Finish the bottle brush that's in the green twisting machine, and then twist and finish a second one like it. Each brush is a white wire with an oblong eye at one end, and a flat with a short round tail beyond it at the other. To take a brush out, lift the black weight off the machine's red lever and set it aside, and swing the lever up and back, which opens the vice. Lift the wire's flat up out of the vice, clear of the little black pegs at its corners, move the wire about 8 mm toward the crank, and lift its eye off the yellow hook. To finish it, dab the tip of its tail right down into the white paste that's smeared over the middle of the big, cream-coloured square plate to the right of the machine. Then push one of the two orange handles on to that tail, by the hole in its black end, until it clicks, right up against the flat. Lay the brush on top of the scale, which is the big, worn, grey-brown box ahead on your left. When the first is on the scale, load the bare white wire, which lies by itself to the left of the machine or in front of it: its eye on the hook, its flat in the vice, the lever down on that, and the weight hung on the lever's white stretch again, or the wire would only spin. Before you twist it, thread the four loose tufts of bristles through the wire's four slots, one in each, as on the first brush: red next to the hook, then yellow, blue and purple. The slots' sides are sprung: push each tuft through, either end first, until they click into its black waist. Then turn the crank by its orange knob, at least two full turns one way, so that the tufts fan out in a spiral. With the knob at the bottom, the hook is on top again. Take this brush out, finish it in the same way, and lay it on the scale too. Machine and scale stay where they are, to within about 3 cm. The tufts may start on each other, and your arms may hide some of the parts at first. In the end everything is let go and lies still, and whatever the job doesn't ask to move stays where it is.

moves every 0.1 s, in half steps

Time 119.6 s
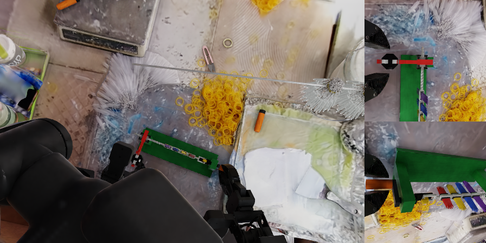C581 R533794261474560576526429565018e547701148 L463774263516591539594499465041e376682251

R500500503500500500480
R499500501500502500485
R499500501500502500485
R499500501500500500484
hold
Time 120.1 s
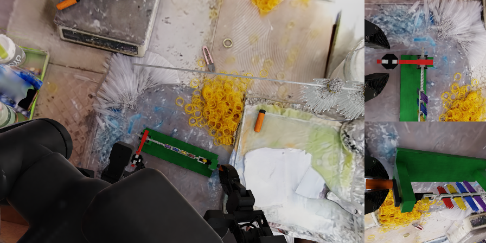C581 R533794261475560576526429565016e547701148 L463774263516591539594499465041e376682251

hold
R501500507
R502502511
R506496522
R509492527
R511480530
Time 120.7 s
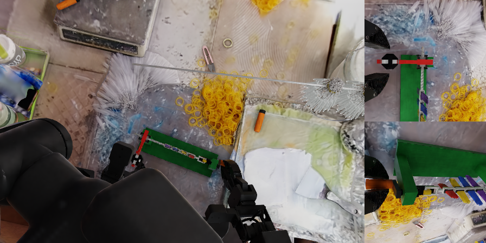C581 R534793265474561575525429566016e547702150 L463774263516591539594499465041e376682251

R511470533
R510456529
R507444523
R500446503
R495450488
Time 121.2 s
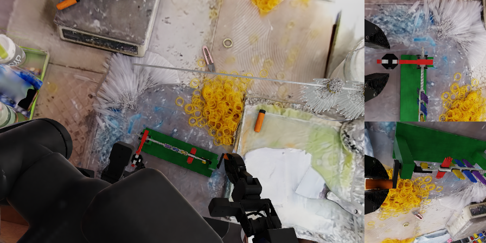C581 R536783269475560576525429565016e549700148 L463774263516591539594499465041e376682251

R490458477
R486466467
R484480458
R483488454
R481504452
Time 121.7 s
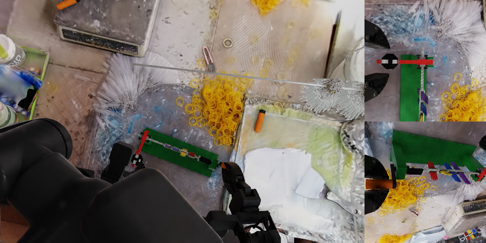C581 R533776261475560576525428565016e549694140 L463774263516591539594499465041e376682251

R481516452
R482530457
R484542458
R486556464
R491564473493502501490
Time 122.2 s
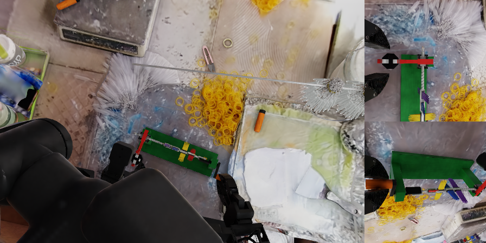C581 R530784253475560576526428565016e547693138 L463774263516591539594499465041e376682251

R500550500
R504546510
R509538522
R513534529
R515522538
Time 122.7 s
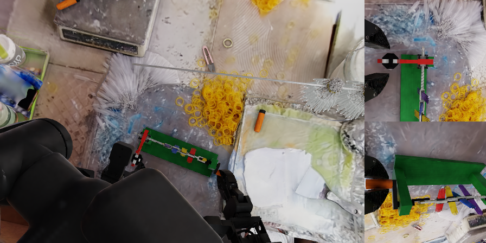C581 R531794258475560576526429565016e546699145 L463774263516591539594499465041e376682251

R516514542
R516498542
R515488540
R514476536
R514464533
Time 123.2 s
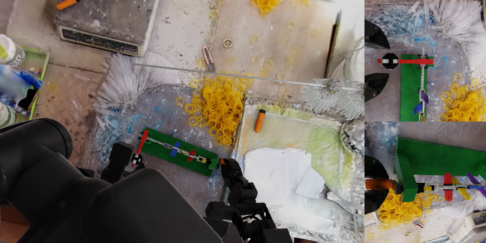C581 R535792267475562575526430567016e547702150 L463774263516591539594499465041e376682251

R510452526
R508444517
R500448497
R495452486
R490462474
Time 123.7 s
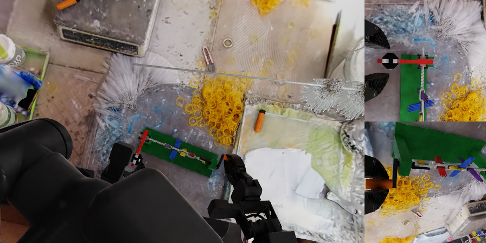C581 R535780268475561576526429565016e548699146 L463774263516591539594499465041e376682251

R488468465
R484482458
R483492454
R483508451
R481518452
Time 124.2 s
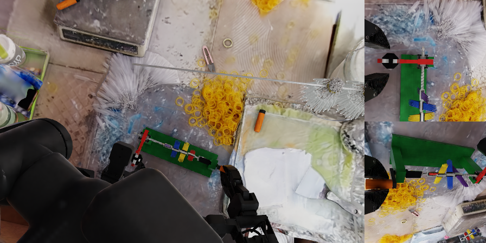C581 R532777259475559577526428564016e548693138 L463774263516591539594499465041e376682251

R484534458
R485546460
R489560467
R493564477
R503548503
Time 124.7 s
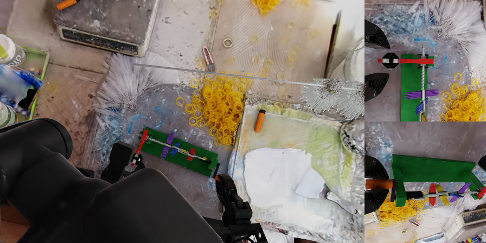C581 R529787253475560576526429565016e546695139 L463774263516591539594499465041e376682251

R506548513
R511540525
R514532530
R514518533
R514510533
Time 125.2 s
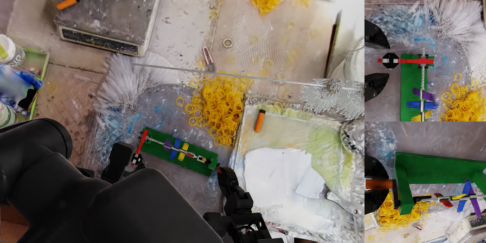C581 R532794260475560576526429565016e546700147 L463774263516591539594499465041e376682251

R511504525
R508500517
R504500507
R503500503
hold
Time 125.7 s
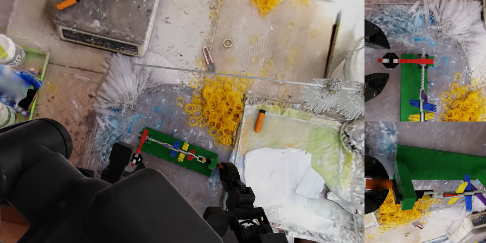C581 R533794263475560576526429565016e546702149 L463774263516591539594499465041e376682251

hold
R503502500500500500516 L500506503
R503500500500500500516 L501512507
R503500500500500500514 L504524513504500502500
R501500501501500499506 L506530519
R503494494 L506530516
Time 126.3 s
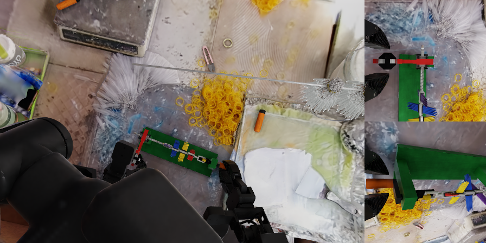C581 R533794263475560576526429565030e547701149 L464779265515590540593500464041e378684251

R504490486 L506526516
R511478477499498496500 L505516512
R516470472500494492500 L504510507
R525462489501488475509 L503506503500500500460
R531460502501482462509 L501502501500500500460
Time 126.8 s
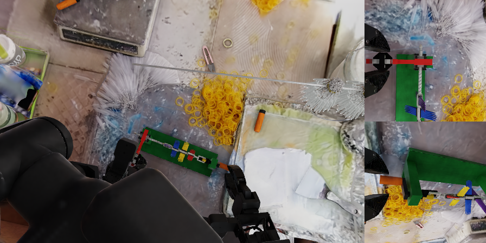C581 R538788259478564574512427567034e550697145 L465782267515590541593500465028e379686251

R534456531503472449507 L501502501500500500468
R541464549500464438500 L501502501500500500477
R543470569501462435500 L501496501500500500477
R544478573498460435500 L500492500500500500477
R543488574493456436500 L497486494
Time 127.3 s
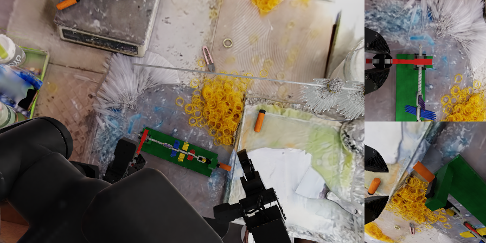C581 R549783272494574567450440562039e558697153 L464781267515590540593500464024e379685251

R543492577492456437500 L495482488
R546506575488454438500 L490484471
R543514572485452438500 L484490458
R541518563486458445500 L476508446
R531522553487464455500 L473524446e499488460
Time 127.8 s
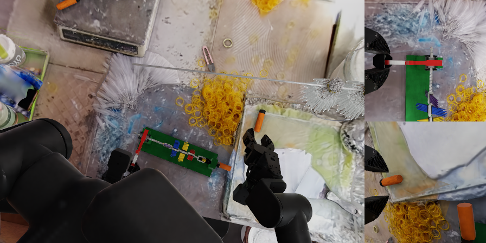C581 R559787288511581558408486538039e565700174 L461780259516590541593500464024e377683247

R521520535489474470500 L477546459e508500461
R513514523491482481500 L483558472
R507508510496492490500 L491550490
R503502503 L499536499
L503520503
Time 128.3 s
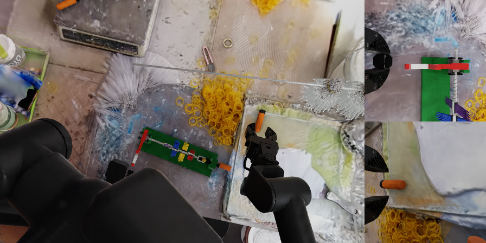C581 R562789292516582556404499528039e567700183 L458792254515590540593500464024e380684242

L503510503
L504502502
hold
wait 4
R500508503 L500500500500500500517
R500514508 L500500500500500500517
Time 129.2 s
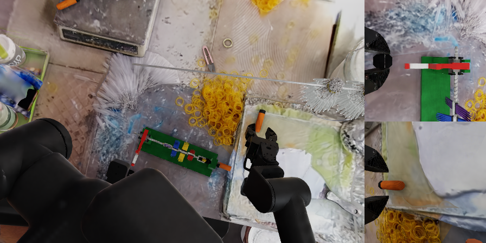C581 R562790292516582556404499528039e566700184 L458793254515590541593500465029e380685241

R499526517497502500500 L500500500500500500514
R502532526 L500500500500500500506
R506530527 L500492500
R507528523 L500482500
R506518516 L501464501497500503500
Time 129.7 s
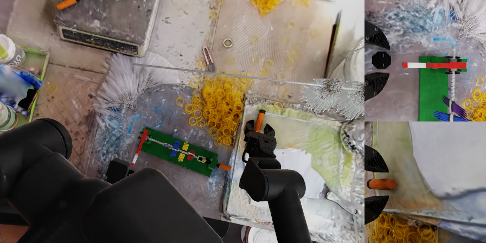C581 R563798296516582554404500529039e563702190 L458790255515590540594500465039e380685243

R502508511 L500454500494500503500
R501502507501502499461 L508450512480500507484
R500498506501502499461 L509452519465500512484
R497498503500500500471 L526454544463500512488
R497500503499500501481 L526466547461500514500
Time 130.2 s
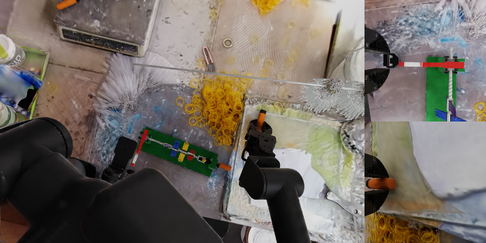C581 R564798297517582555405500530019e562702191 L459780256504599512594501465024e378685253

R497492503500500500481 L526486547473500509500e529538544
R499484501501500501481 L519502539483500505500e527532530
R486472502499492501490 L508518517490500504500
R474466502496484498490 L502524511
R441462513496468498490 L500520500500500500489
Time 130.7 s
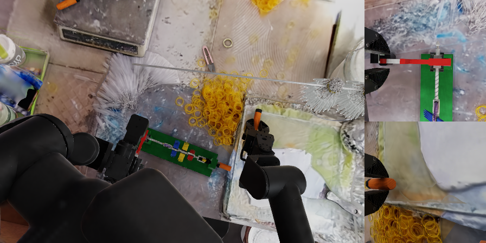C581 R558794297512583554402500521019e564700192 L463782261500600501594500465023e383691260

R414468513492454500490 L499512499500500500489
R385482515492438500490 L499504499500500500486
R366492521494428500490 L500502500501500501491
R355500518497424500490 L499500499500500500495
R359502517500424500490
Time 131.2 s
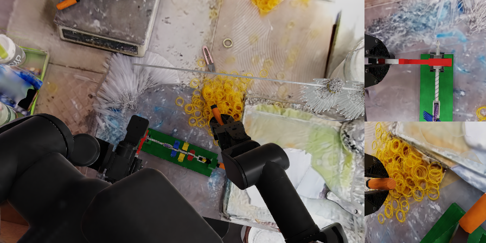C581 R525792300480586547407498462019e566695205 L462783261500600501594500465008e383691259

R365506514504426502490 L500494500
R368508514508428503490 L500490500503500500500
R398524509508444503490 L501474504504500499500
R423534507507458502490 L503462506507500496500
R460546504503476500490 L508446517512500495500
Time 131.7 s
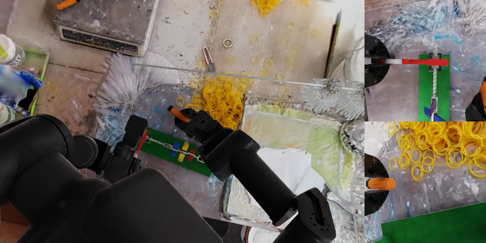C581 R497796303455582535438499422019e559693220 L463778262501600505594500465008e382689259

R481548503503488500490 L510434526514500495500
R499546499 L515430538517500492500
R499538496 L519432548517500492500
R499520501 L523440558517500492500
R499510499 L526448565519500491500e502502509
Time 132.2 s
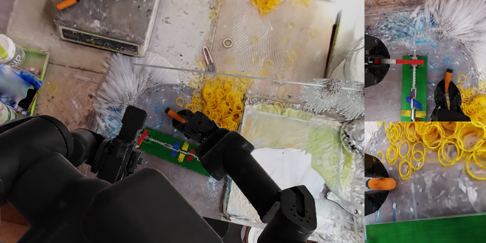C581 R496805303454582534441500420019e552696222 L467762273507598519594500465008e379687261

R500504500e492510491 L529460574520500493500e508510509
Re492510491 L531468580520500493500
L533482581519500491500
L530490578517500492500
R504500502 L522502561514500495500
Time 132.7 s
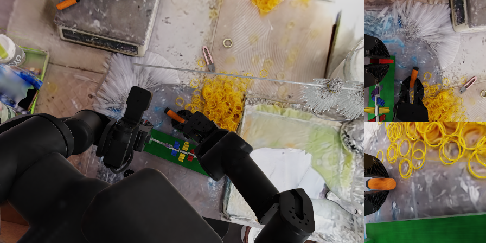C581 R495805303454582534441500419020e551697221 L474757291513593534594500465008e382689265

R504500502 L517506549510500496500
L512510537509500498500
L510510532507500499500e510512491
L506510522e508512485
L505508514501500499500
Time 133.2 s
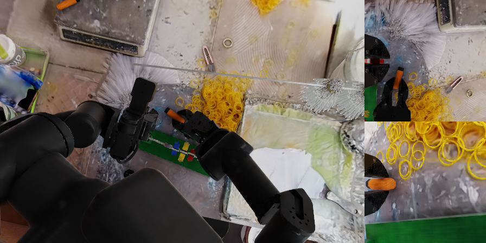C581 R495805303454582534441500420020e551697221 L477759299515591540594500465008e385692265

L501506507
Re496506493
Re496506493
hold
R496500498
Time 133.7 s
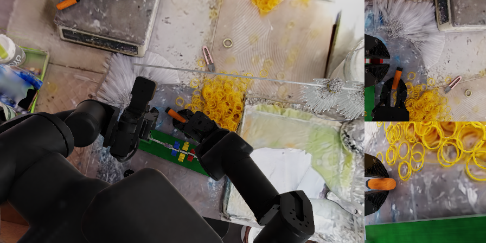C581 R496805303454582534440500420020e551698220 L477759300515590540594500465008e385692265

hold
hold
hold
R499500499500500500514
R499500499500500500513
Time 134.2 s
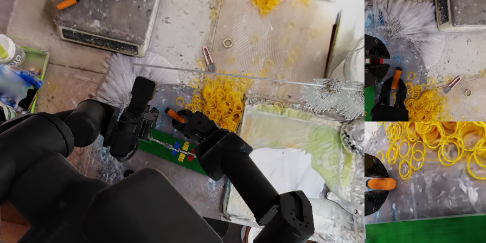C581 R495805303454582534441500420023e551698220 L477759300515590540594500465008e385692265

R500500500500500500511
R503500503500500500505
hold
hold
hold
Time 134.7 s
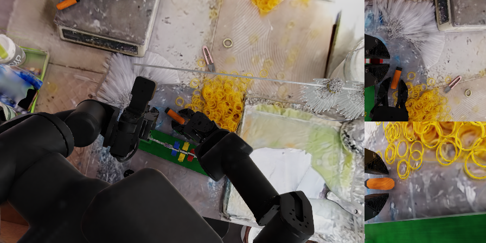C581 R496805303454582534441500420031e550698220 L477759300515590540594500465008e385692265

hold
L497500497501500501520
L497500497501500501520
L500500500500500500515
L501498501500500500506
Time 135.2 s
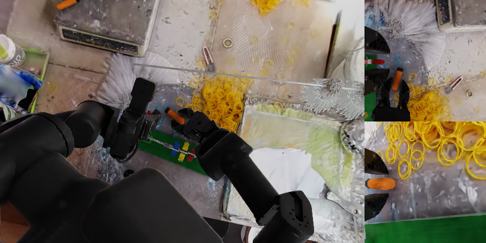C581 R496805303454582534441500420031e550698220 L477759300515591540593501465026e385692265

hold
L503498503
L503498503
hold
R503490497
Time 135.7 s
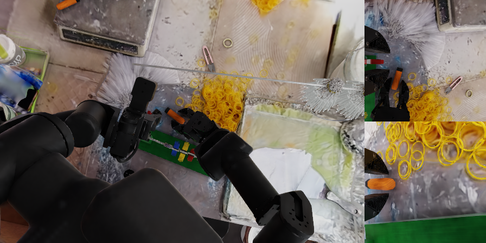C581 R496805303454582534441500419031e551697220 L477759300515590540594501465027e385692265

R504482496
R510456493 L499492496
R515434489 L498484491
R519398488504500504500 L503472492499498499500
R522378483507498510500 L507466496e509510486
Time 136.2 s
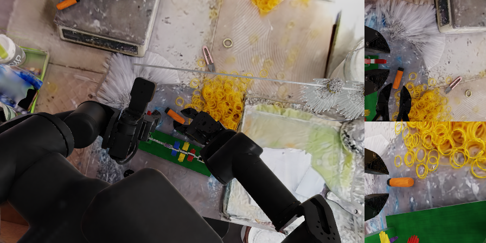C581 R498789300452581534441499419031e563693214 L477756299514591540594501465027e386693265

R534368472513494518500 L532466520499494499512e540536496
R543368461519494524500 L552472539499490499512
R560390441521494529500 L577494571502486493509
R539442460512496519500 L554506548500492494500
R521492481 L520504519
